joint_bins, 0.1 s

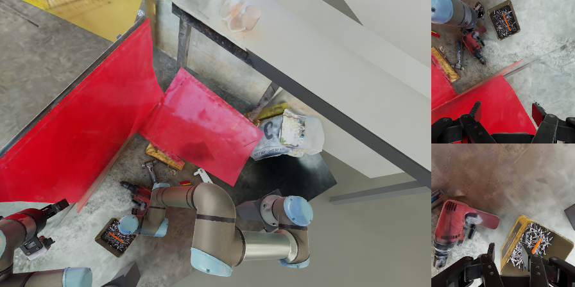R joints 147 -27 88 -157 -87 1, 253 262 215, 1 12 -99, -84 54 6, 45. L joints 66 -114 134 -126 -83 -28, 395 409 636, 28 1 -96, -11 99 -2, 77. Camera 228 62 1422, 20 -32 -93, -43 -88 21

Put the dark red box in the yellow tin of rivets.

117 133 135 118 127 111 129 128 128 128 128 128 128 226
